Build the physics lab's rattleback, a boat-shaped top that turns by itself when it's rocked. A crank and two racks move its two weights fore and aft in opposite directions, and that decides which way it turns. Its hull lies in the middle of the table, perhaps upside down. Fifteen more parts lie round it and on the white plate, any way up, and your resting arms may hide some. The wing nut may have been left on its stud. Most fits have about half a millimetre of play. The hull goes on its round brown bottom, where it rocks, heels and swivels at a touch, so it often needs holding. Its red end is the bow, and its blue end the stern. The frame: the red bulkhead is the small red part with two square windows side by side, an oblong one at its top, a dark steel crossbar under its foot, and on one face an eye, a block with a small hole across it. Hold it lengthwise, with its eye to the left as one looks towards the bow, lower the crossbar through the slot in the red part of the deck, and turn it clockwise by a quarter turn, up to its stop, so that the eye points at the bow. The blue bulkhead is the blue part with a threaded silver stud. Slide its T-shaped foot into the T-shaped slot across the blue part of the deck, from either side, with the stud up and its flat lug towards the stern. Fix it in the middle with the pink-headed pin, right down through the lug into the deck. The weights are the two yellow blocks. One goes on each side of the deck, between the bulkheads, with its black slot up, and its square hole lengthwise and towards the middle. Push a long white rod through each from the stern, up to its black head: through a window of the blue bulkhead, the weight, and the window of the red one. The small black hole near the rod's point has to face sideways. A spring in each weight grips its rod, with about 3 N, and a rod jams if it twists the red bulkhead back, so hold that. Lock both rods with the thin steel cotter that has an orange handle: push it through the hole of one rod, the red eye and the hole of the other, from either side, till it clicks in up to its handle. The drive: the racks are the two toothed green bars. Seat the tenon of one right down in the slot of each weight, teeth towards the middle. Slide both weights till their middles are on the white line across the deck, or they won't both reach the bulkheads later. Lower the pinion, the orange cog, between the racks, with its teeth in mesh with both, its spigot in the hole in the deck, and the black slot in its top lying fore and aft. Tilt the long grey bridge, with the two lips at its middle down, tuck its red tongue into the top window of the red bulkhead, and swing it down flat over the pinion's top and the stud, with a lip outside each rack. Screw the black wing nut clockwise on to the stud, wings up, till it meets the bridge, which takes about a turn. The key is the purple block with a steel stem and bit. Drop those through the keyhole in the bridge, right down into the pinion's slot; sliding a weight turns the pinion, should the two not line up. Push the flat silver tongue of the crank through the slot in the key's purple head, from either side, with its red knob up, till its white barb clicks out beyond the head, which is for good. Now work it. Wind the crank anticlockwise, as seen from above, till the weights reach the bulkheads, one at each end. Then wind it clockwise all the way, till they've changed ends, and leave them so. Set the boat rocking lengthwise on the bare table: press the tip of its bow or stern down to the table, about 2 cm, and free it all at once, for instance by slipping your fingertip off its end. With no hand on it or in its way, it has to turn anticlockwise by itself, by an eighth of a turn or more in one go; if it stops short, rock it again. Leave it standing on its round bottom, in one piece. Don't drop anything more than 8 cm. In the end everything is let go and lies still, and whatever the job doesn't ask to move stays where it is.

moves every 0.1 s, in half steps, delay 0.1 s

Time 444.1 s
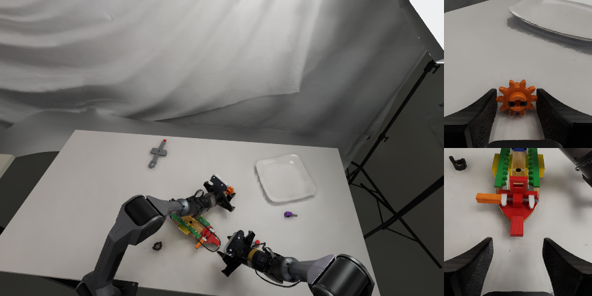C551 R509719315440566545559499581056 L517726375561554559570500428045

L500500500500500500490
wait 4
R485512510496502495487 L500480500
R470524521492504493487 L498458501
R468528525493502495492 L491444495492496506490
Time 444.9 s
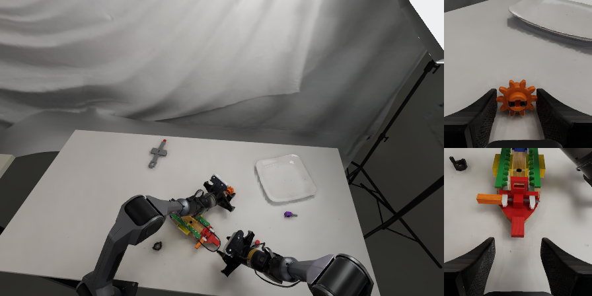C551 R508719316440566545559500581048 L517726375560554559570500428045

R474530524496502495500 L485430492486492512490
R480528519 L473426482478488518490
R478524520 L466428472473486522490
R481514516 L459432458469486524490
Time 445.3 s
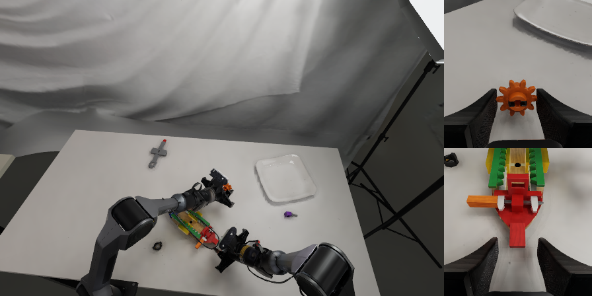C551 R504724319442569543561501580044 L513717374553564556573500431045

R487506511 L455434449469486524490
R492502506 L466450459478492518490
R494500505 L465456455477492516490
R494500505 L458458447474490515490
